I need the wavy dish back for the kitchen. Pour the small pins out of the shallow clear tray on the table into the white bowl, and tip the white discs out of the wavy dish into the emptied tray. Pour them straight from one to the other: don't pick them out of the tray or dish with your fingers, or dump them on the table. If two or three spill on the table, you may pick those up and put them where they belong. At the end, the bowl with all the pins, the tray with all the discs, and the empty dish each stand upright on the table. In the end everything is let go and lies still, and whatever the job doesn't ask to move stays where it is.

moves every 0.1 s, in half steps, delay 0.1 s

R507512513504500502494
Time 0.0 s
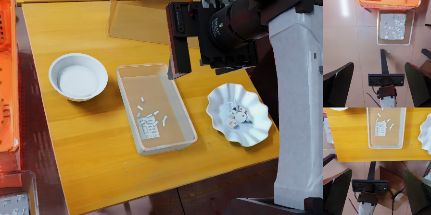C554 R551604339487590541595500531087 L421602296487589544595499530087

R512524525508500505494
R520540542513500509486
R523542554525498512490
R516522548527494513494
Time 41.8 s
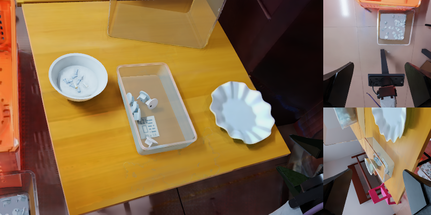C554 R622645329470545584513589457086 L421602296487589543595499530087

done
